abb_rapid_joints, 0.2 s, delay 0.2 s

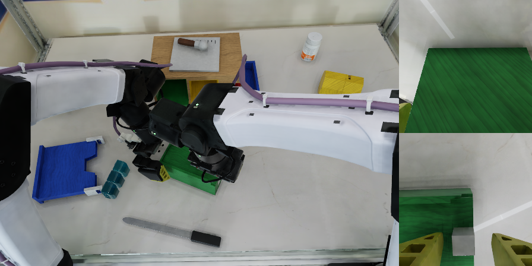R joints 60 113 87 -64 15 87, 223 -5 76, 23 -12 -97, -44 -90 1, 39. L joints -24 108 69 -53 31 -88, 260 94 47, -23 -45 -86, 90 -43 -3, 93. Camera -41 14 619, 54 4 -84, -1 -100 -5
T_ROB_R: MoveAbsJ [60.3,112.9,87.2,-64.0,15.1,86.8], vmax, fine, tool0;
T_ROB_R: g_MoveTo 39.3;
T_ROB_L: MoveAbsJ [-23.9,107.9,69.2,-53.0,30.6,-87.6], vmax, fine, tool0;
T_ROB_L: g_MoveTo 92.8;

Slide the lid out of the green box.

T_ROB_R: MoveAbsJ [60.7,113.4,87.2,-63.2,15.1,86.2], vmax, fine, tool0;
T_ROB_R: g_MoveTo 39.9;
T_ROB_L: MoveAbsJ [-24.2,109.0,69.0,-49.9,30.5,-88.0], vmax, fine, tool0;
